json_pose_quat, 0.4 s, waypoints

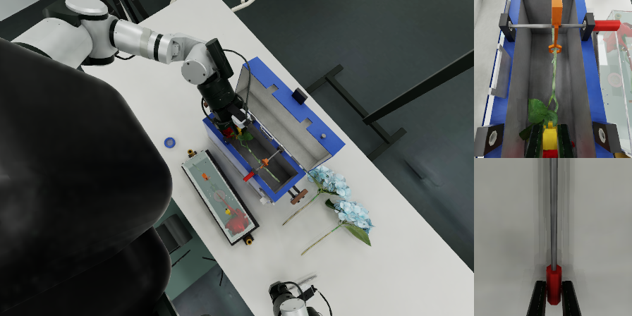R 146 -460 22, -3 1 -100, -21 -98 0, 14. L 352 85 200, 6 -63 -77, -100 -10 0, 12. Camera 202 -124 894, 12 18 -98, 82 -58 0
{"right": {"position": [0.146, -0.460, 0.022], "rotation": [0.003, -0.994, 0.108, 0.016], "gripper": 0.014}, "left": {"position": [0.352, 0.085, 0.200], "rotation": [0.228, 0.697, -0.632, 0.251], "gripper": 0.012}}

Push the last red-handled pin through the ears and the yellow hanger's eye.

{"right": {"position": [0.145, -0.462, 0.048], "rotation": [0.001, -0.994, 0.109, 0.016], "gripper": 0.008}, "left": {"position": [0.350, 0.085, 0.221], "rotation": [0.229, 0.695, -0.633, 0.253], "gripper": 0.001}}
